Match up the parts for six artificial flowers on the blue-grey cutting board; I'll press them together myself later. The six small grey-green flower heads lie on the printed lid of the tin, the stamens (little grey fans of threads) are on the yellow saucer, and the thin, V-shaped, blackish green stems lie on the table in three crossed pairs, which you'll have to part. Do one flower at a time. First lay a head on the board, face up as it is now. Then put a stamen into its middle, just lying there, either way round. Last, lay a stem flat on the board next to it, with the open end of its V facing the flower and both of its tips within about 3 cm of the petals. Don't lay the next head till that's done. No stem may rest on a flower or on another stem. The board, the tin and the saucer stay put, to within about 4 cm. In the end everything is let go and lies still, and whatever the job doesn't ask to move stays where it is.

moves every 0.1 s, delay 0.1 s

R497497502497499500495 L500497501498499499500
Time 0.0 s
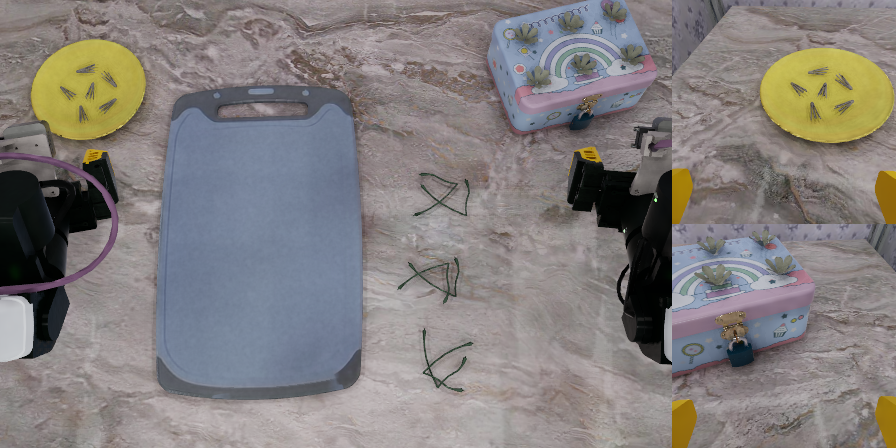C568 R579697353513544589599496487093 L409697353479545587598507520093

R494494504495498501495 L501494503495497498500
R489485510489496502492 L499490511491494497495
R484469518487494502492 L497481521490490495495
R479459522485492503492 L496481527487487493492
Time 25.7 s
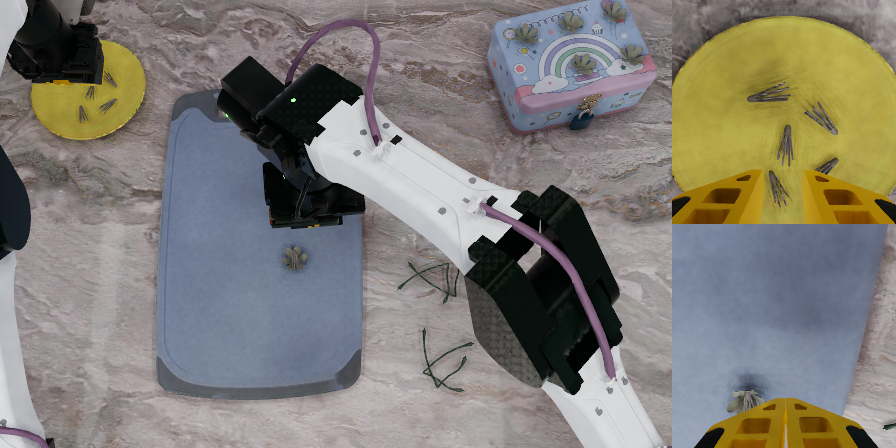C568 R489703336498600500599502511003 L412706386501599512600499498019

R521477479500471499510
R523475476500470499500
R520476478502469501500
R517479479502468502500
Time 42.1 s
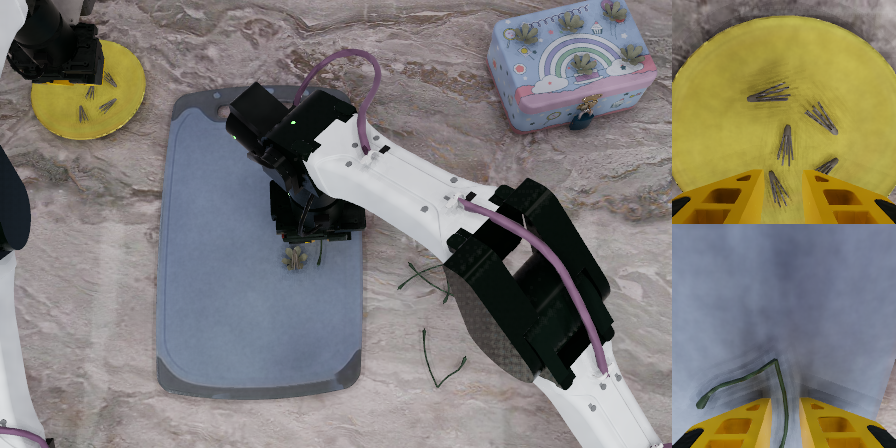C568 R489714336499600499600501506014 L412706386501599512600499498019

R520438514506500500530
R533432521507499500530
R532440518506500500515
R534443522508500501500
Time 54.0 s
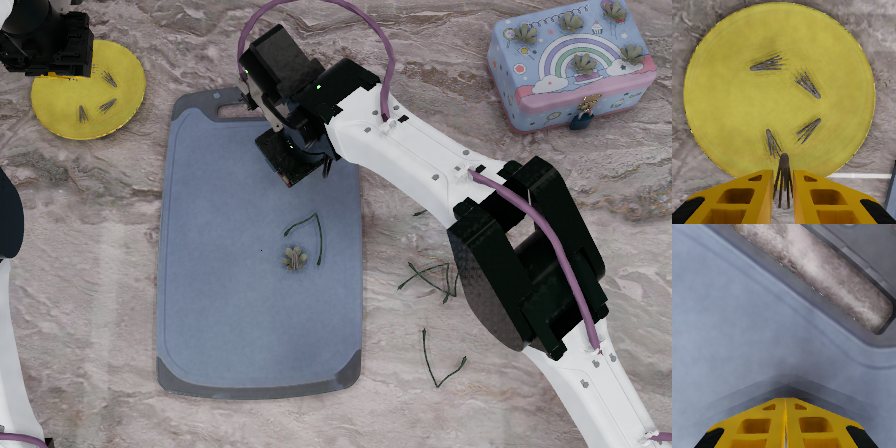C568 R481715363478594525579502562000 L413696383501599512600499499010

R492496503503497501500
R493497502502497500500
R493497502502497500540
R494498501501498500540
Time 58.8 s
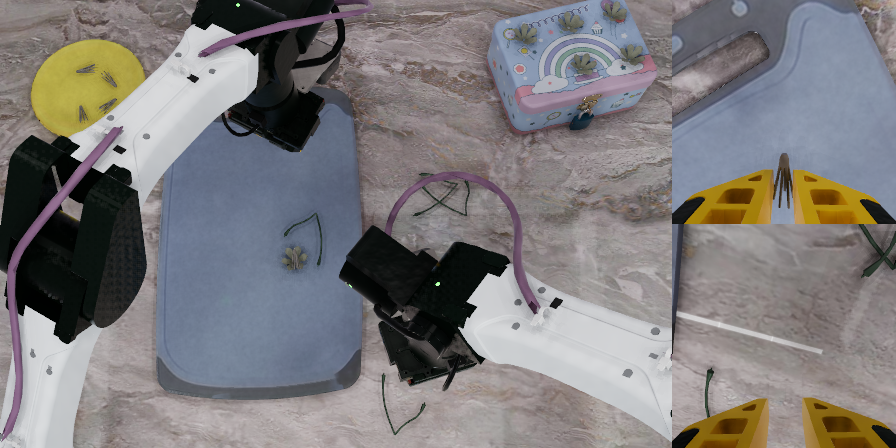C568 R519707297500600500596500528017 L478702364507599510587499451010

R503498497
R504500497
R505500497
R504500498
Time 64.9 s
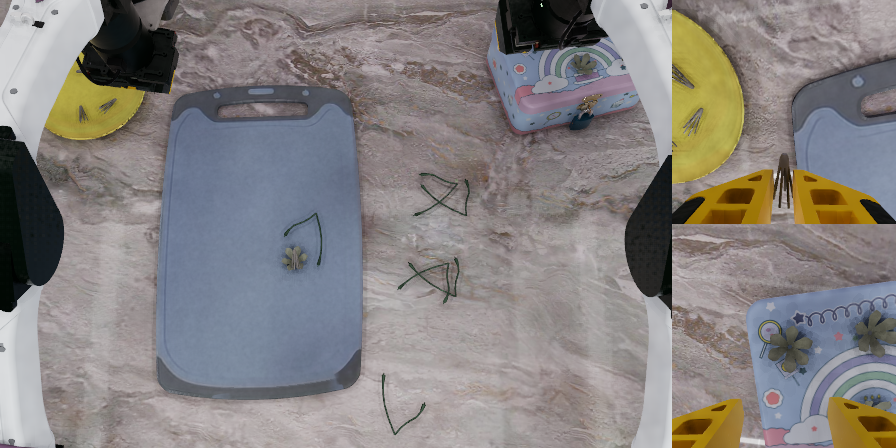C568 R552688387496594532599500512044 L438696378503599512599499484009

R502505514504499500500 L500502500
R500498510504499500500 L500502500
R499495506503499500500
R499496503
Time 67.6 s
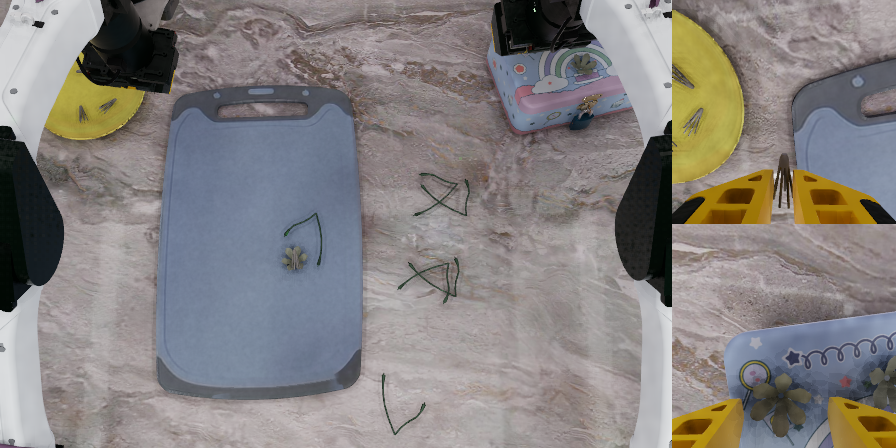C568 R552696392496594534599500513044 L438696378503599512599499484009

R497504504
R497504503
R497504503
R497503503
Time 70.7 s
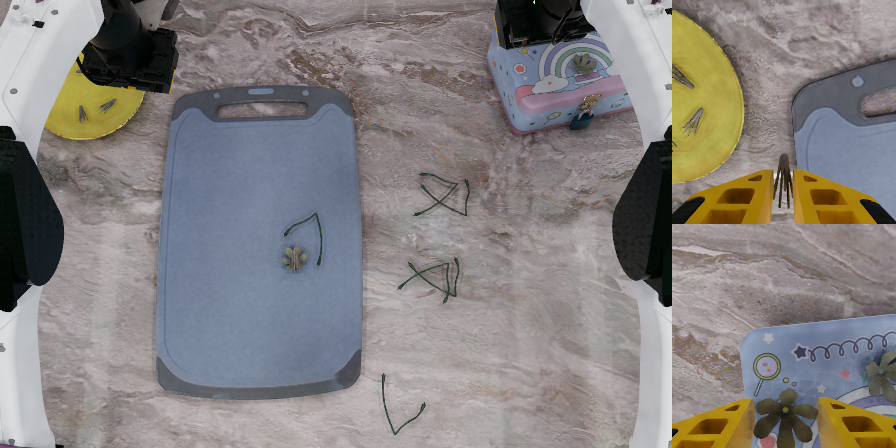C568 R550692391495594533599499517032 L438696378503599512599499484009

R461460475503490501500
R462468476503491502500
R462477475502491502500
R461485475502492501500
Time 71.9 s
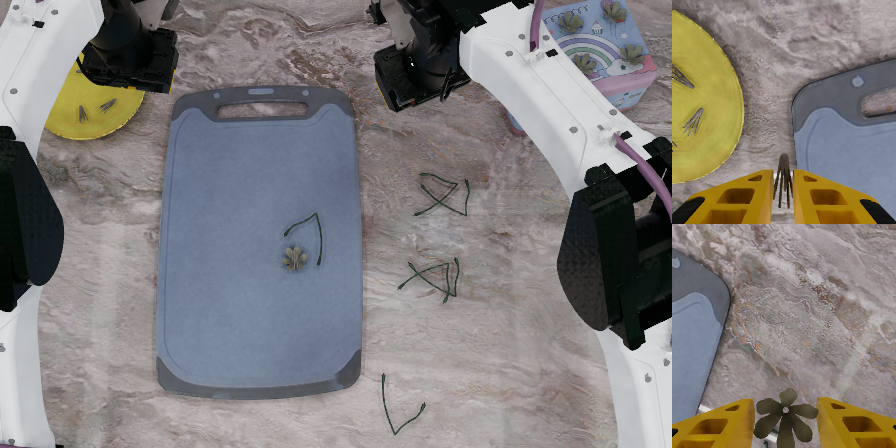C568 R515694374487595527590500543032 L438696378503599512599499484009

R458489486505494503500
R461490489505495503500
R462495490505495503500
R461500490504495502500
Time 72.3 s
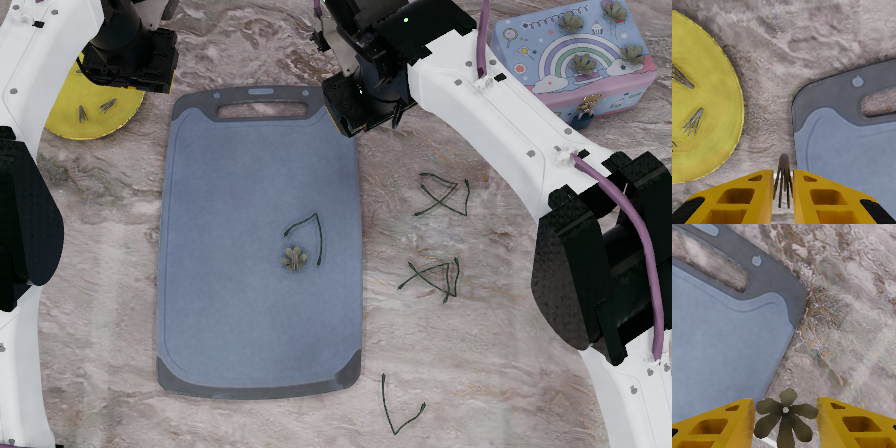C568 R500695367482595527585501552032 L438696378503599512599499484009

R473500496503498502500
R473508497502497501500
R471513500503497501500
R465515500504496502500
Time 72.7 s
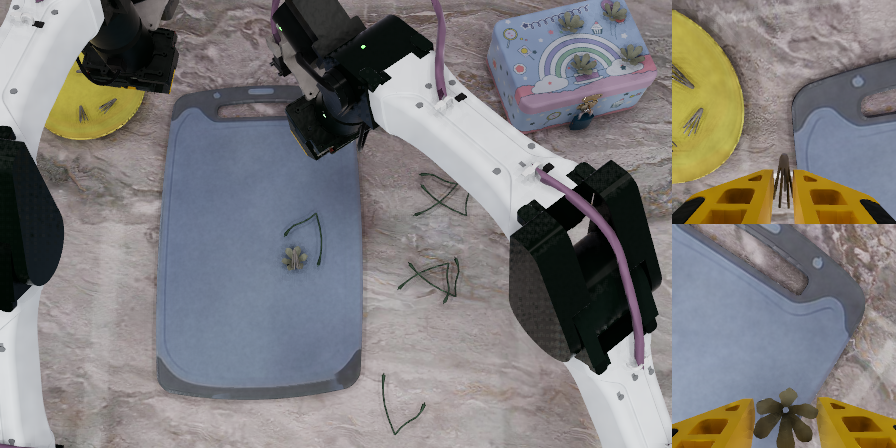C568 R491698363480595526582501558032 L438696378503599512599499484009

R465521501504494502500
R468526504504494502500
R480516509504496502500
R487511513504498503500
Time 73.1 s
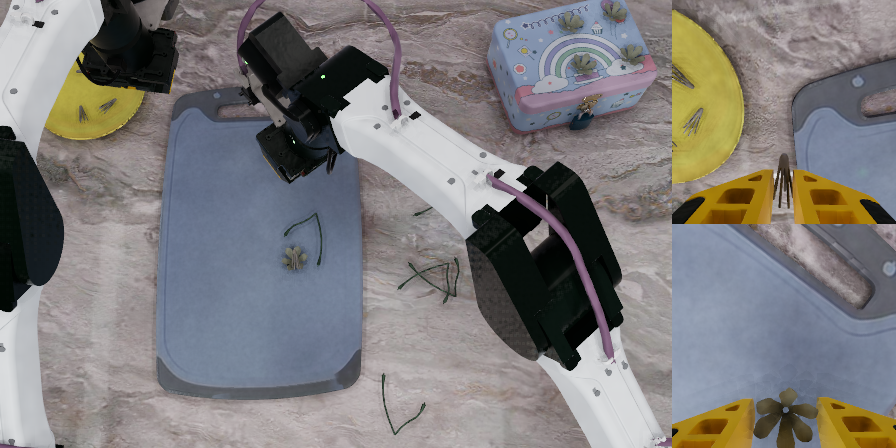C568 R482708360480595524578501562032 L438696378503599512599499484009

R490504514505498503500
R489503514505498504500
R491507513504498503500
R493505511504499502500
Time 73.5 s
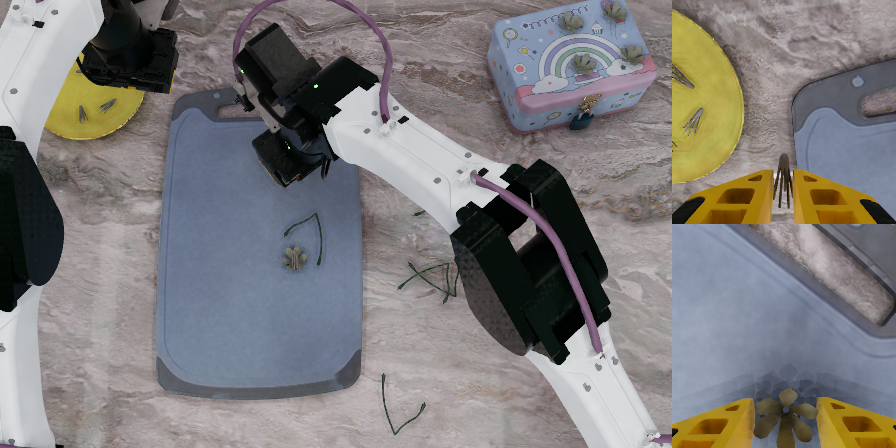C568 R481713362478594525577501563032 L438696378503599512599499484009

R495501509503499502500
R496497508503499502500
R496496507503499502500
R497497506
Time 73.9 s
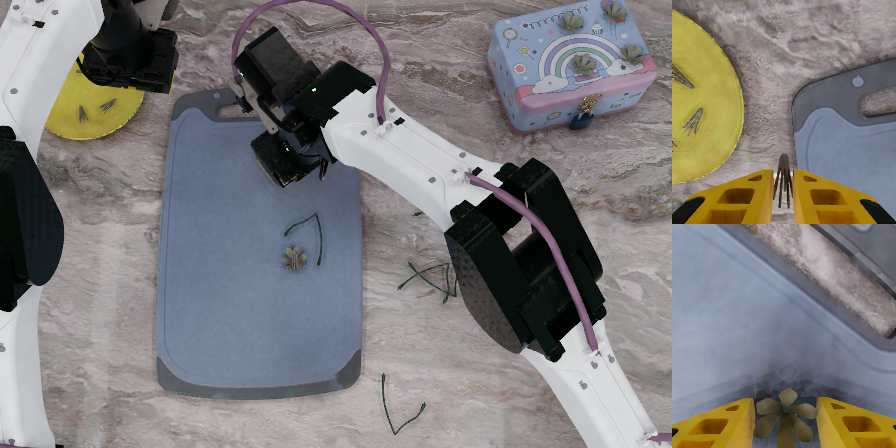C568 R480714363478594526577501563032 L438696378503599512599499484009

R498497506
R498498505502499500514
R499498503501500500514
R500489501501500500509
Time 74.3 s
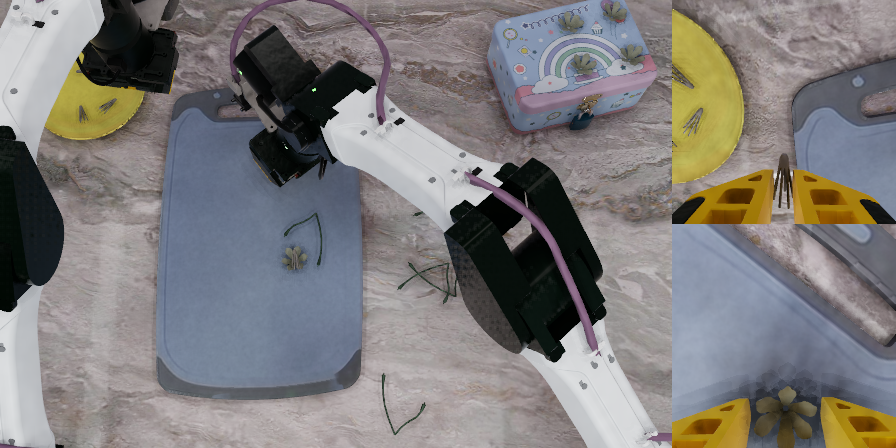C568 R479714364477594527577501564041 L438696378503599512599499484009

R502481499
R506468492499502499500
R511457484497504498500
R514450480496506497500
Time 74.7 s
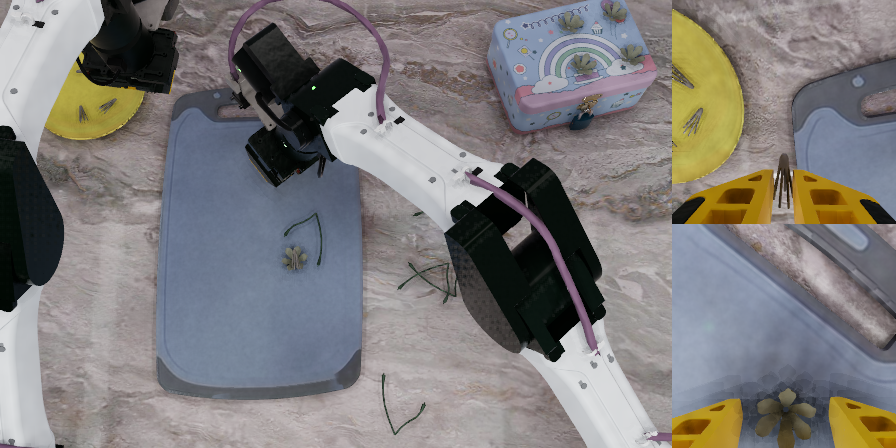C568 R479713363477594526577501564045 L438696378503599512599499484009

R517447469496508497495
R518446461497509498495
R520450453497509497492
R519465460497508496492
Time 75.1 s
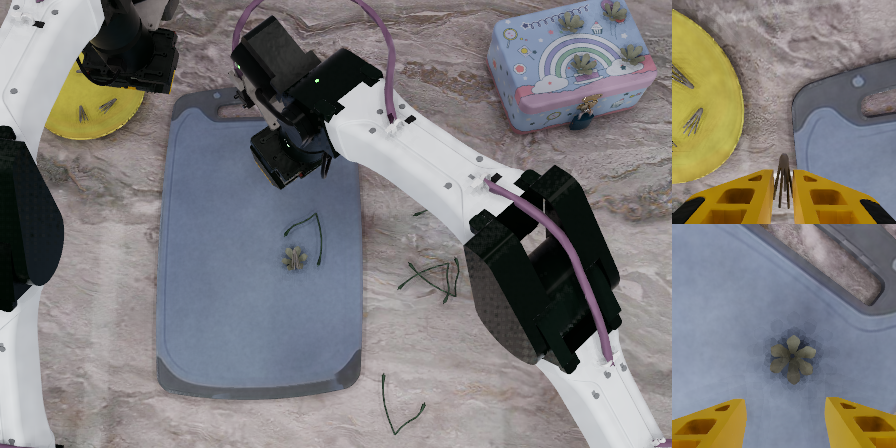C568 R482704357479595524579502561039 L438696378503599512599499484009

R521479460496508495492 L506500498500501500500
R525489457495509494492 L511500496500503500500
R529491450494510494492 L515500495500504500500
R522484462497509496492 L513498496501503500500
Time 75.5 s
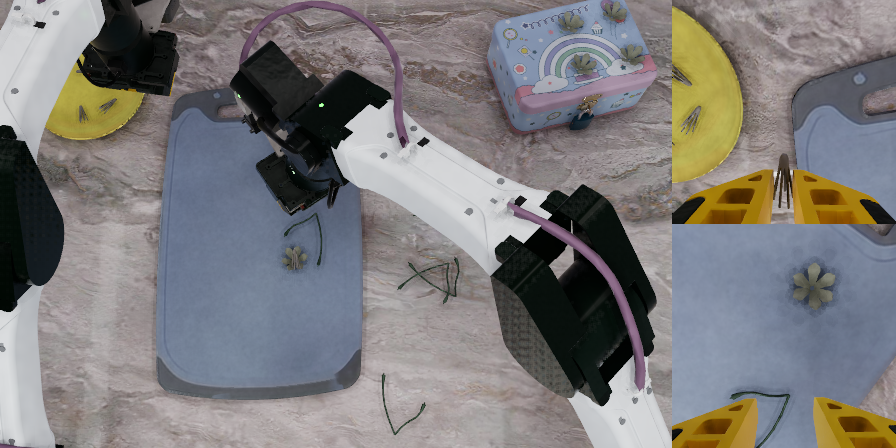C568 R486702345484597519582502557027 L438697377502599511599499484009

R519480463499509497492 L521496495501505499500
R521481461499510497493 L527494493502506499500
R526485453497510496500 L533492493503507499500
R520485464499509497500 L527490495503506499500
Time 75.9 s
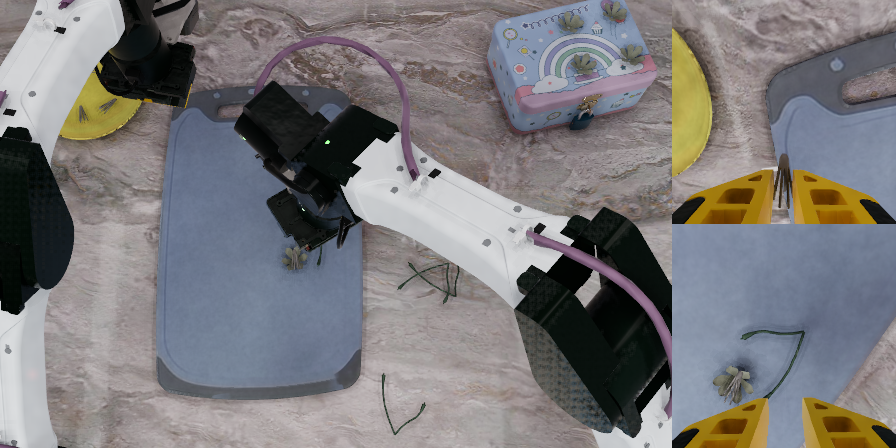C568 R490701333488598515585502553017 L443699374502600508598499479009

R520485465499509498500 L530486496505506499500
R523487462498510497500 L532485496505507498500
R526488455497511496500 L537485493505508498500
R520486465499509497500 L530484496506506498500
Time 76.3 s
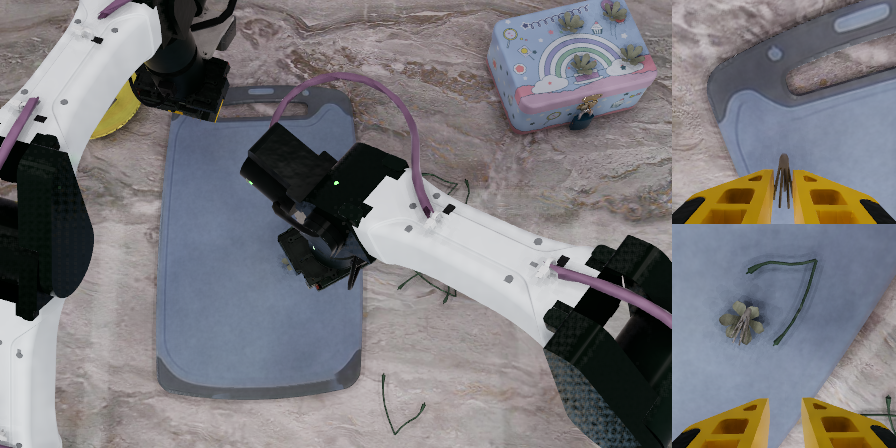C568 R493701322491599512588502548016 L453700371503600506596499471009

R522487464498509497500 L532484495506506498500
R526489460497510496500 L533483494506506498500
R530492453496510495500 L537482494506507498500
R524490462497509496500 L530482496506505498500
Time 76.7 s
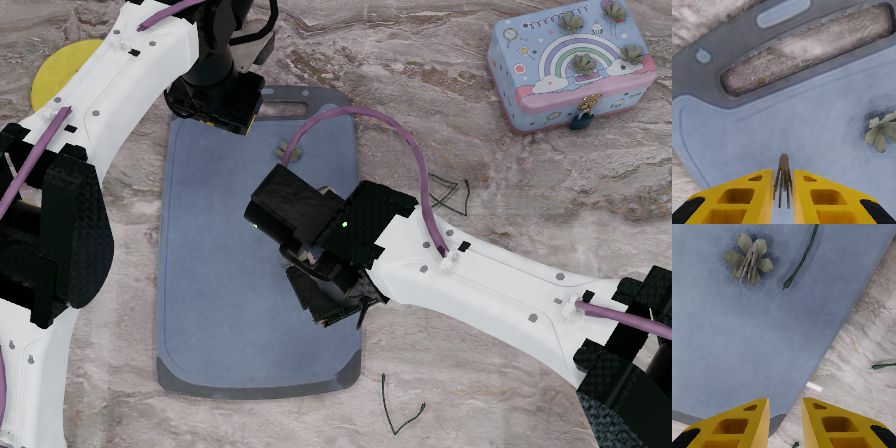C568 R496700312492599510590503543016 L462701367503600506593499463009

R525491461497509496500 L530485497506505497500
R528492459496510495500 L528488499506504497500
R532494450495510494500 L531491499506505497500
R528493460495509495500 L523491501505503497500
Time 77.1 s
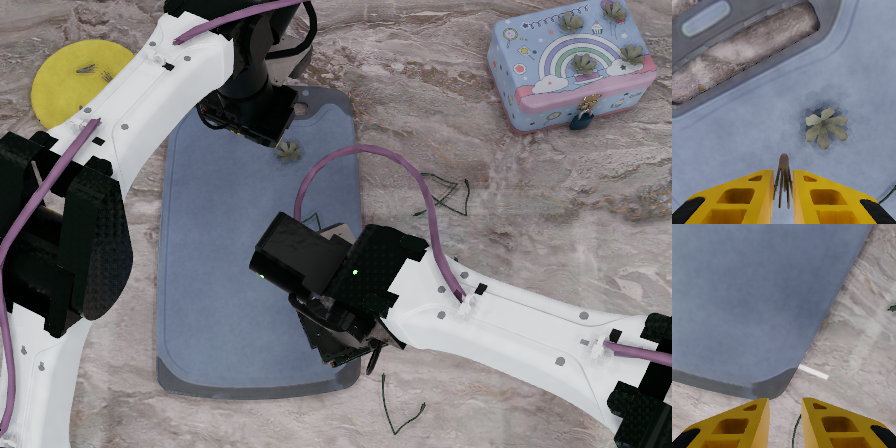C568 R499700301493599508592503539016 L471701364504600506590499456009

R528498464495509495500 L519495502504503498500
R527502468495509495500 L513498504504501498500
R527506466494508495500 L510500506504501498500
R522503468495507497500 L509502506504501498500
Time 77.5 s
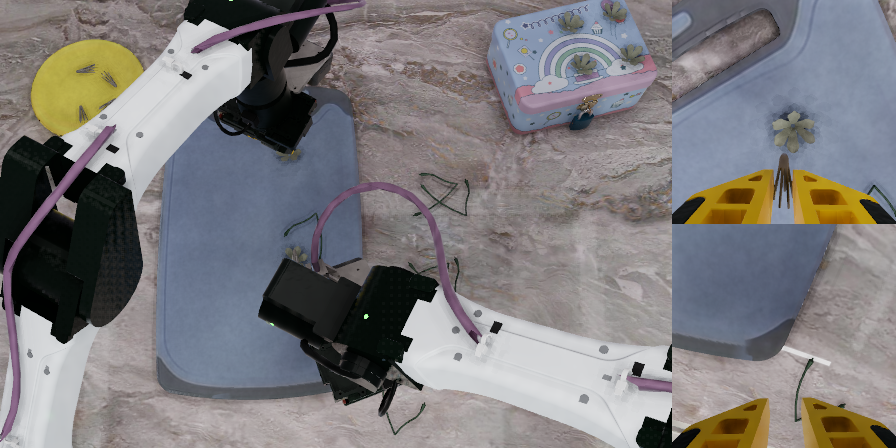C568 R503702292497600505594501534016 L476701363505600507588499452009

R519500474496507498500 L508504505503501498500
R515497481497506499500 L507504503
R512499485497506500500 L507502503
R512501488498505500500 L507500502
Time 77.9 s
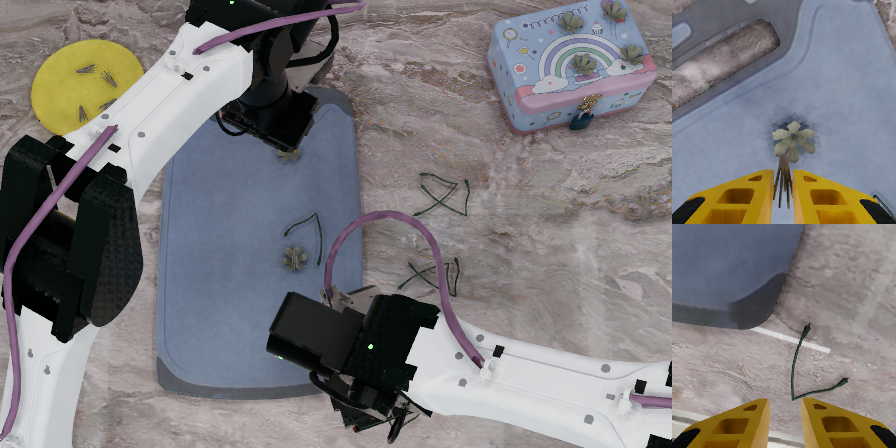C568 R505704286499600502595500531016 L476702363506599509588499452009

R512502488498505499500 L506500502
R511502489498504499500 L506500502
R510503489498504500500 L506499502
R511504489497504499500 L505499502
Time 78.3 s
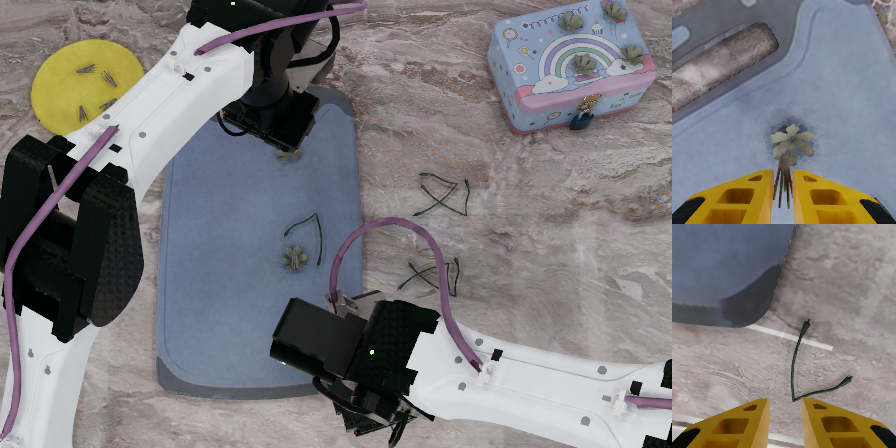C568 R506706285499600501596501529016 L477702364506599509588499452009

R511502489497503499500 L503500501
R510500490498503499500
R511499491498502498500
R512499491498502498500
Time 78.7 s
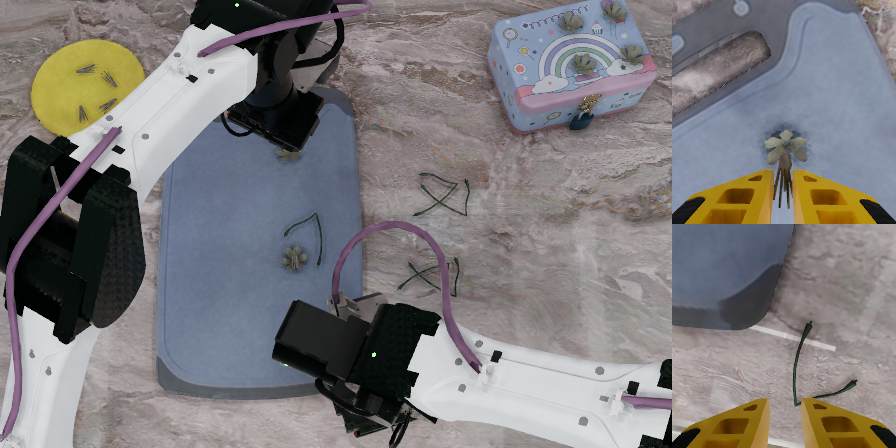C568 R506707285498600501596501528016 L478702364507599510587499451009

R512498491498502498500
R512498491498502498500
R510497492498502498500
R507495494
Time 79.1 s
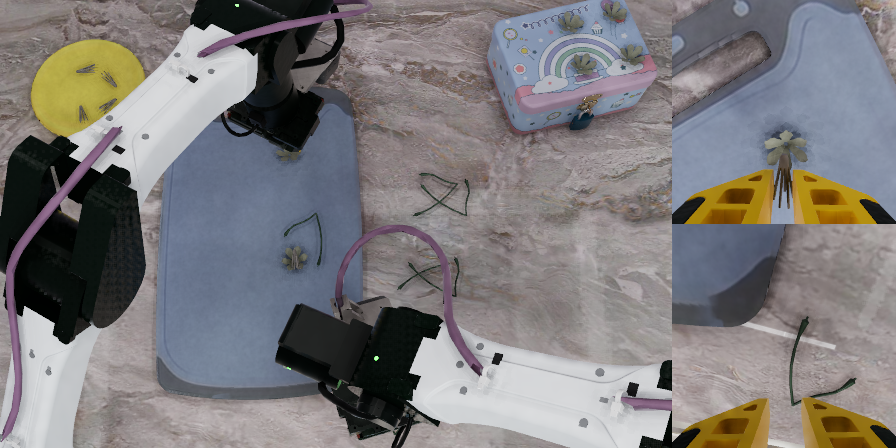C568 R507708284499600500596501527016 L478702364507599510587499451009

R506496496
R507498497
R506500497
R505501498
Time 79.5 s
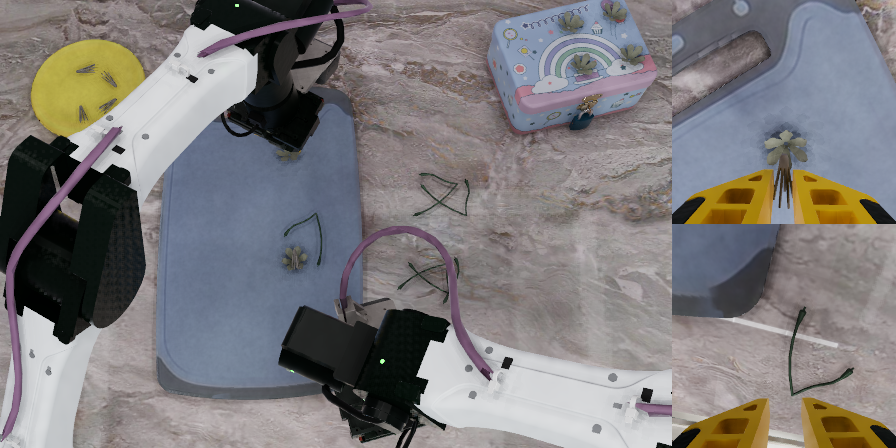C568 R507706283498600500597502526016 L478702364507599510587499451009

R503501499
hold
hold
hold
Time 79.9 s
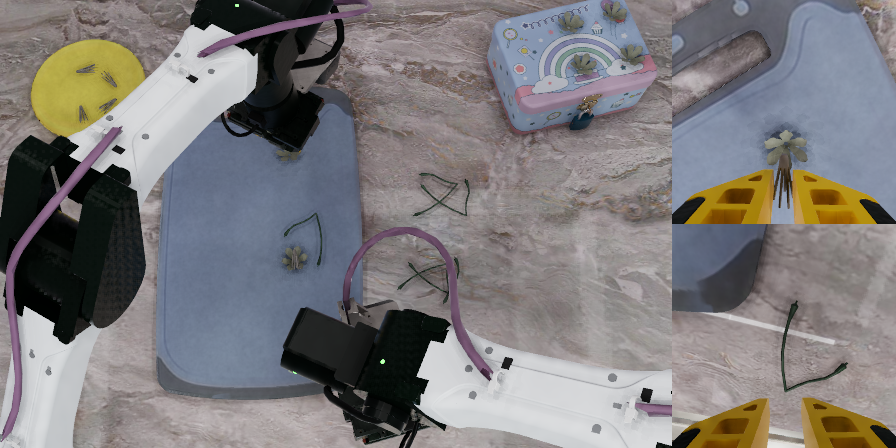C568 R509707283500600499597500525016 L478702364507599510587499451009

hold
R495505502501500502500 L502504503501500500500
R491510504502500504500 L505508505503500499500
R490515504502499504500 L504515502502500499500
R488518505502499504500 L502519497500500500500
R487515505502499504500 L503512498
R490517504 L504507500
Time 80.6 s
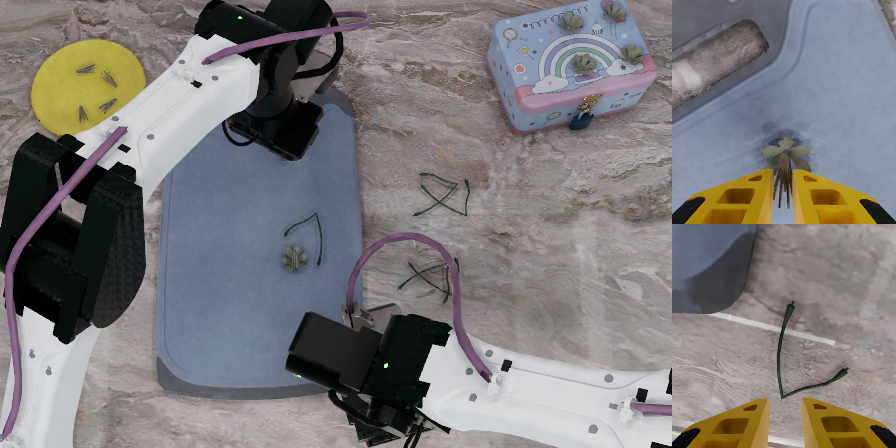C568 R509709282499600499597501526016 L477707363507599509587499451009

R492519503500499501500 L504504502
R494519502 L503505500500500500500
R493518503 L503502501
R493516503 L503501502
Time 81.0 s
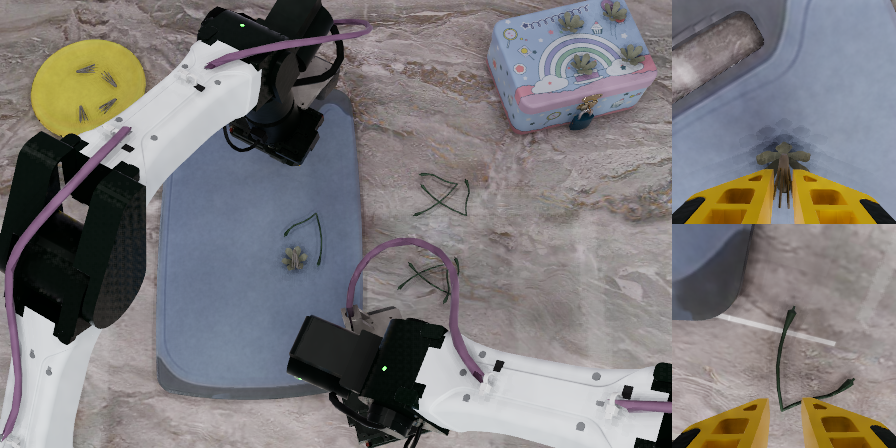C568 R509712282500600499597501526016 L478709363507599509587499451009

R492516504 L503500502
R492516504 L504499502
R493516503500499500500 L504498502
R495516502 L504498502
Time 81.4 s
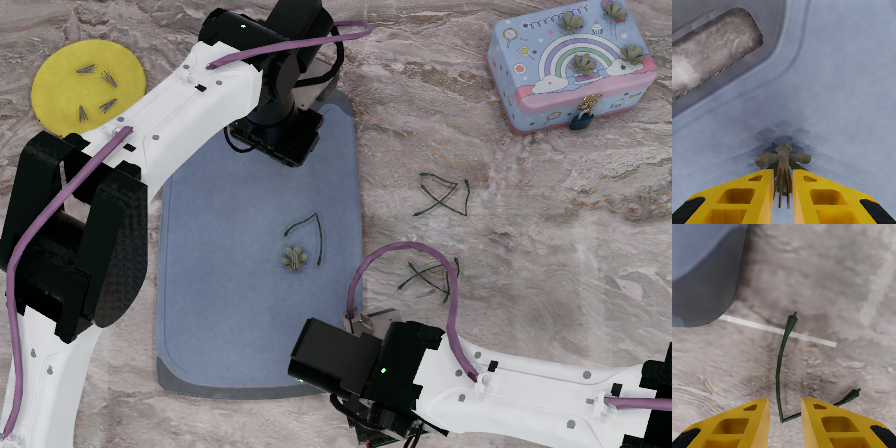C568 R509714282500600499597501526016 L477710363506599509587499451009

R495514502 L503498502
R495512503 L503497503
R493510503 L502496503
R493510503 L501497502
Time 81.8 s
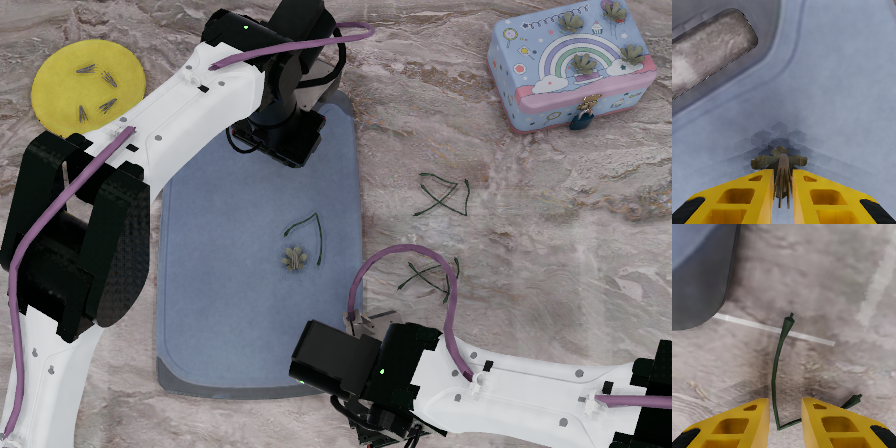C568 R510715282500600499597500526016 L478710363506599509587499451009

R494510503
R494510503
R495508503
R497507502
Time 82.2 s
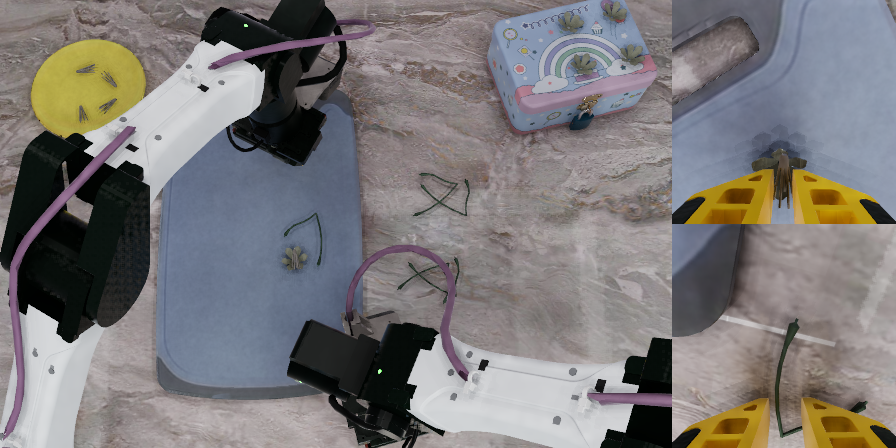C568 R509716282500600499597500526016 L478710363507599509587499451009

R497507502
R497507502
R497507502
R497507502
R497507502
R497507502
R497507502
R497507502
R497507502
R497507502 L500499500500500500514
R497507502 L500499500500500500509
R497507502 L500491500
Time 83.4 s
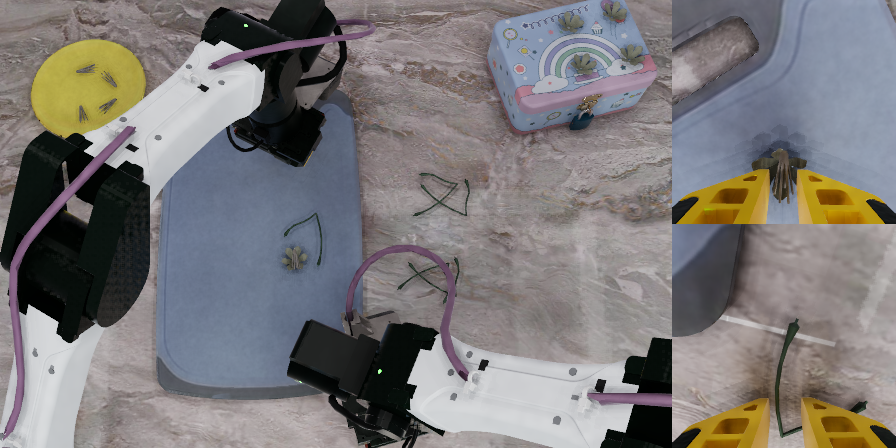C568 R509716282500600499597500526016 L478710363507599509587499451017

R497507502 L499483499
R497507502500499500495 L492470500
R497507502500499500495 L484460500500502500500
R498507501500499500494 L481460498
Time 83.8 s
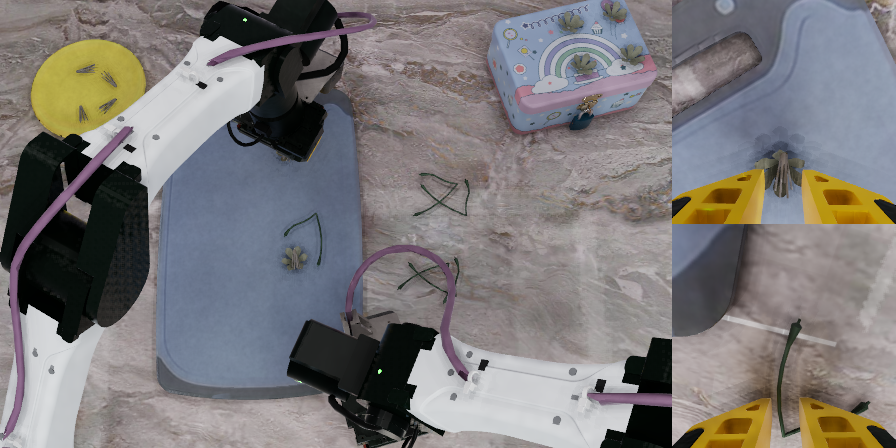C568 R509716282500600499597501526013 L479707364507599511587499451019

R498507501500499500495 L470462501499504501500
R498507501500499500495 L458465505500505500500
R498507501500499500495 L452468507500505500500
R498507501 L450473507500506500500
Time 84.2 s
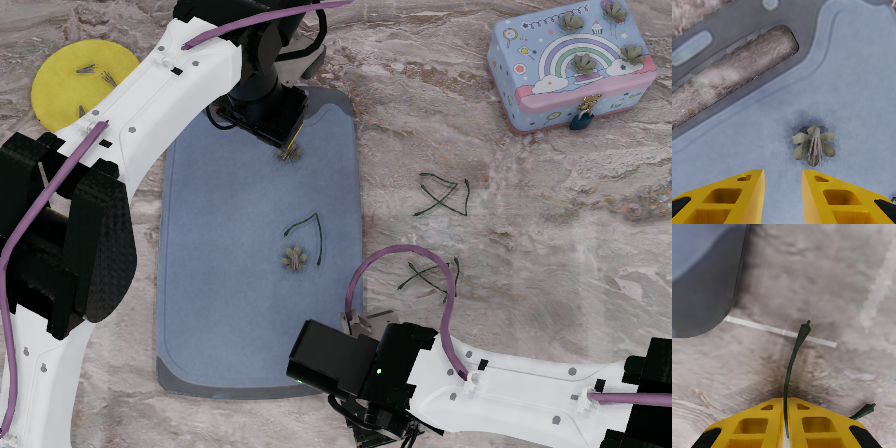C568 R509716282500600499597501526001 L471701366506599510587500450019

R498507501 L453479505499508500500
R498507501 L456483504499509499500
R498507501 L457484504499509499500
R498507501500499499506 L456485505499509498500
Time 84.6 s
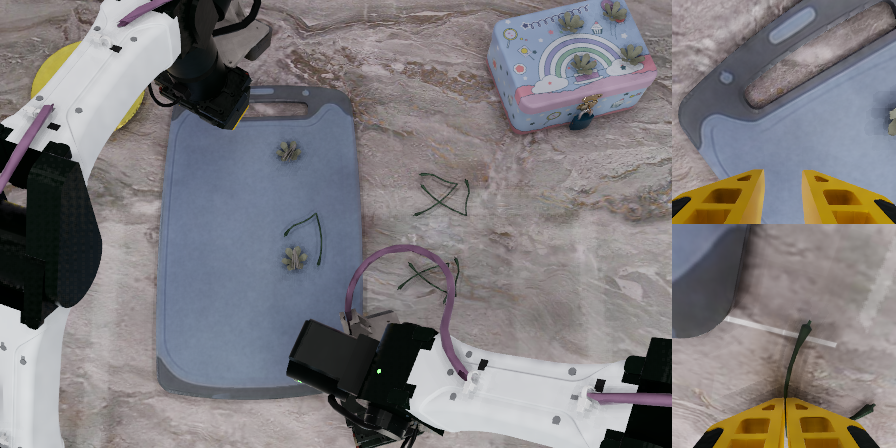C568 R509716282500600499597501526001 L456700371504599510586501448019

R498507501 L457485505499509498500
R498501501 L457485507499509498500
R498496501 L458487507499509498500
R498491501 L459493506498510498500
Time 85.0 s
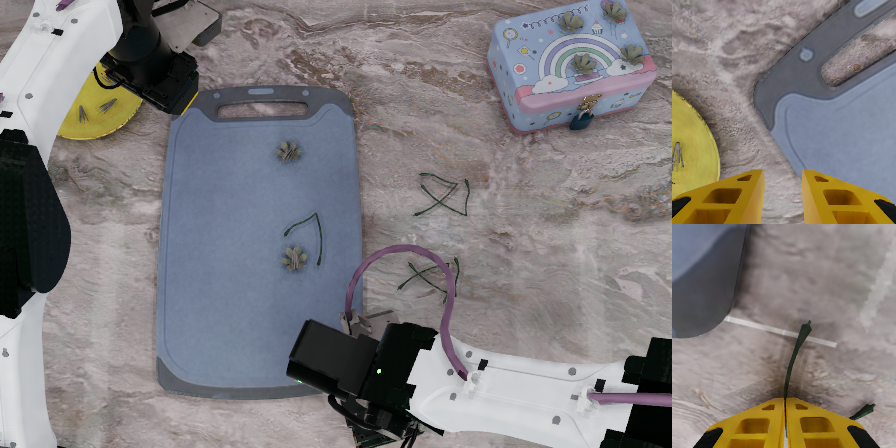C568 R509716282500600499597501526001 L441697376504599511584503445019

R497479502501496500500 L459502504495510498500
R497466503501492500500 L459509503494510498500
R496456504502489500500 L460514502493509498500
R494450513503487501500 L467520499493509498500
